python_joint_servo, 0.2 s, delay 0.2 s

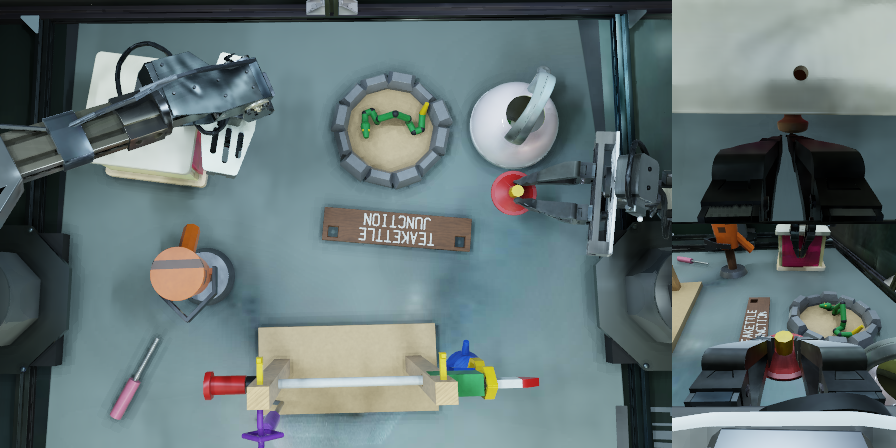R joints -84 -10 80 96 69 -158, 132 -247 110, 11 95 -30, 99 -12 0, 15. L joints 30 25 3 11 79 -148, 222 150 60, 3 33 -94, 99 -13 -1, 2. Camera 2 -8 858, 12 0 -99, -1 -100 0
right.servo_j([-1.465, -0.182, 1.388, 1.684, 1.197, -2.765])
right.gripper.move(0.015)
left.servo_j([0.522, 0.434, 0.045, 0.194, 1.375, -2.575])
left.gripper.move(0.002)

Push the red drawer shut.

right.servo_j([-1.868, -0.173, 1.383, 1.415, 1.303, -2.749])
right.gripper.move(0.000)
left.servo_j([0.524, 0.422, 0.057, 0.198, 1.375, -2.570])
left.gripper.move(0.001)
